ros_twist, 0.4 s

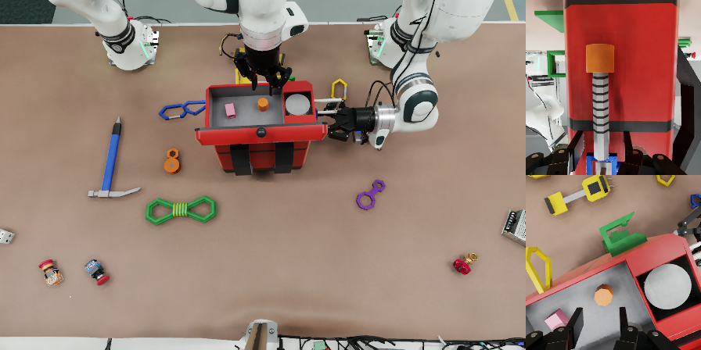R 388 15 366, 0 0 -100, 36 93 0, 43. L 383 175 185, 4 -100 -2, 100 4 0, 46. Camera 863 31 1039, -33 -2 -94, -1 100 -2

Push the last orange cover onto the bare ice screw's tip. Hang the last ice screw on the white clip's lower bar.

right_twist: {linear: {x: 0.000, y: -0.001, z: -0.001}, angular: {x: 0.00, y: 0.00, z: 0.00}}
right_gripper: {position: 0.043}
left_twist: {linear: {x: 0.000, y: 0.000, z: 0.001}, angular: {x: 0.00, y: 0.00, z: 0.00}}
left_gripper: {position: 0.046}
